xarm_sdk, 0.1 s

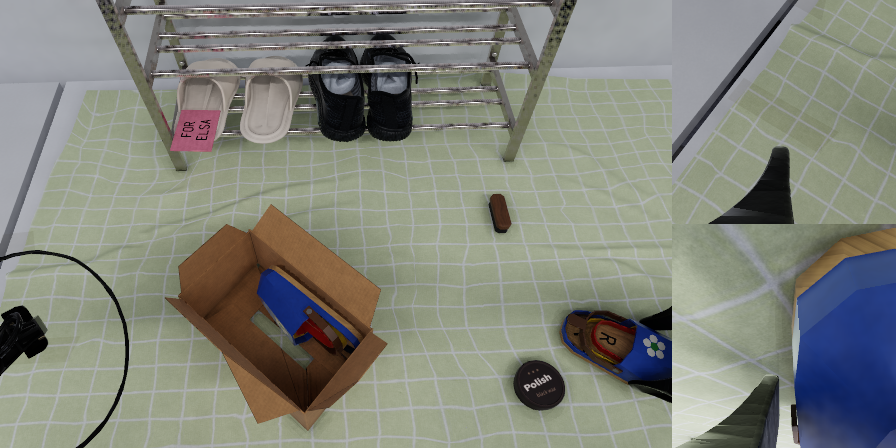R 240 -419 28, 29 54 -79, -88 48 1, 100. L 221 442 211, 56 34 -75, 53 -85 1, 80. Camera 6 50 777, 54 -2 -84, -3 -100 0
right.set_servo_cartesian([240.1, -418.8, 28.2, 179.2, 38.0, -119.4])
right.set_gripper_position(847)
left.set_servo_cartesian([220.7, 442.4, 210.7, 179.2, -41.0, 32.6])
left.set_gripper_position(679)

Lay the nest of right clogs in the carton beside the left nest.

right.set_servo_cartesian([239.3, -415.8, 24.3, 178.9, 37.7, -119.0])
right.set_gripper_position(850)
left.set_servo_cartesian([220.7, 442.3, 210.8, 179.2, -41.1, 32.6])
left.set_gripper_position(680)
